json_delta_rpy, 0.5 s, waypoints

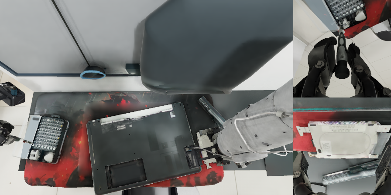R 251 -223 24, 0 0 -100, 98 22 0, 115. L 264 398 198, -7 -4 -100, -55 -83 8, 16. Camera 187 9 760, 33 1 -94, 0 -100 -1

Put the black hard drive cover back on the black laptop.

{"right": {"position": {"x": -27.8, "y": -119.3, "z": 29.5}, "rotation": {"roll": 0.1, "pitch": -1.7, "yaw": -2.0}, "grip": 0.97}, "left": {"position": {"x": -0.1, "y": 0.2, "z": 0.0}, "rotation": {"roll": 0.0, "pitch": 0.1, "yaw": -0.1}, "grip": 0.00}}
